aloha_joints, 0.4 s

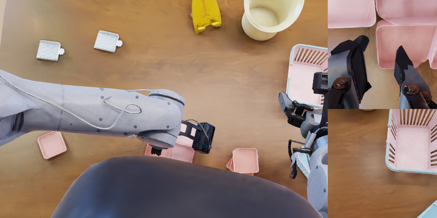R joints -89 -80 92 -127 -76 -2 65, 456 -232 226, 81 15 -57, 15 -99 -4, 121. L joints 17 -70 14 -88 31 -14 -66, 322 58 28, -1 1 -100, -100 1 1, 24. Camera 171 13 1010, 23 6 -97, 24 -97 0
[0.293, -1.230, 0.248, -1.539, 0.544, -0.236, -1.147, 0.20, -1.546, -1.401, 1.611, -2.222, -1.319, -0.037, 1.132, 1.00]

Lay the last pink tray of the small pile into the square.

[0.259, -0.920, 0.244, -1.792, 0.530, -0.171, -1.148, 0.20, -1.546, -1.401, 1.611, -2.222, -1.319, -0.037, 1.132, 1.00]
